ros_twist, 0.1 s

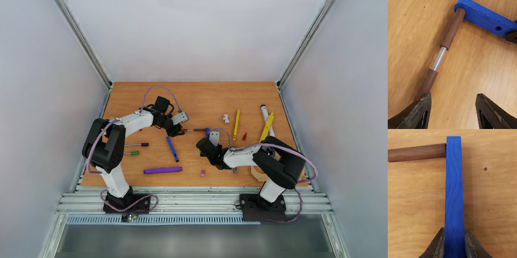R 285 -72 24, 70 10 -70, 0 -99 -14, 14. L 346 69 78, 11 -60 -79, -91 -38 16, 43. Camera -107 4 858, 51 0 -86, 0 -100 0

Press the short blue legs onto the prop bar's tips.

right_twist: {linear: {x: 0.000, y: 0.000, z: 0.000}, angular: {x: 0.00, y: 0.00, z: 0.00}}
right_gripper: {position: 0.000}
left_twist: {linear: {x: -0.034, y: 0.027, z: -0.002}, angular: {x: 0.20, y: 0.30, z: 0.62}}
left_gripper: {position: 0.044}
